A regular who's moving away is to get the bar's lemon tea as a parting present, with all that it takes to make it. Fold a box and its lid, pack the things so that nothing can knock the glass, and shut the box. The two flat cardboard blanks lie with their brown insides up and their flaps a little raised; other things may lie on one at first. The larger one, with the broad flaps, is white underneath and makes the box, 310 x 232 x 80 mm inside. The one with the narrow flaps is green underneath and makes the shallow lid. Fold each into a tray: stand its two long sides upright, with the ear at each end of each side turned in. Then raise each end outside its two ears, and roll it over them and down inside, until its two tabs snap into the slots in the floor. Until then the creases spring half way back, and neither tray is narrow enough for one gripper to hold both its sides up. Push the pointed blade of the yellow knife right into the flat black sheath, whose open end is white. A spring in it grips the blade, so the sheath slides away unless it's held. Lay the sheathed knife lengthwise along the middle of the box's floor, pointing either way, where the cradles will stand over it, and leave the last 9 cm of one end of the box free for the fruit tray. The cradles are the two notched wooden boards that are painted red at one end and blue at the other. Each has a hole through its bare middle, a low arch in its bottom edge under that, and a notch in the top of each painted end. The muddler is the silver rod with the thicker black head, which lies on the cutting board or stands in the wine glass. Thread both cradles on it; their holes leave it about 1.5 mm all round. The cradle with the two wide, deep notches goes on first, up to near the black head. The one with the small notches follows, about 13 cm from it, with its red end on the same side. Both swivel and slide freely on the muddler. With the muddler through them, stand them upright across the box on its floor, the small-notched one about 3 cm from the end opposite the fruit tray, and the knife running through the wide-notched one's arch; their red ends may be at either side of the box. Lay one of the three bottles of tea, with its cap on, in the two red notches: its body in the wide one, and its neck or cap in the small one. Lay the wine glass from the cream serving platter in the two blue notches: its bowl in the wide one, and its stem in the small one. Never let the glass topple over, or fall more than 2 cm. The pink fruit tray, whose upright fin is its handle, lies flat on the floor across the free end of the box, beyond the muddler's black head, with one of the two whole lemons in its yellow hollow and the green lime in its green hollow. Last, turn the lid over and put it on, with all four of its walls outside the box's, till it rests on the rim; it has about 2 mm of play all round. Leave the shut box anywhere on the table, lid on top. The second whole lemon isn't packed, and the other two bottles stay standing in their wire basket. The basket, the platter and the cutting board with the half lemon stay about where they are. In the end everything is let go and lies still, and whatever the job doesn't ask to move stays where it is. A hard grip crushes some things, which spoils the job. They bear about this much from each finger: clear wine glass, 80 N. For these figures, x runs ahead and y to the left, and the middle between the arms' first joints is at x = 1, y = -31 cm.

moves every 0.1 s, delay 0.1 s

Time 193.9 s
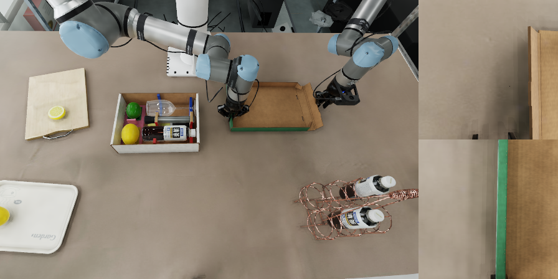C564 R528698371499600500600501505010 L635696390500600500400500497035

L466478498
L462477498
L458477498
L456483498
L455489498
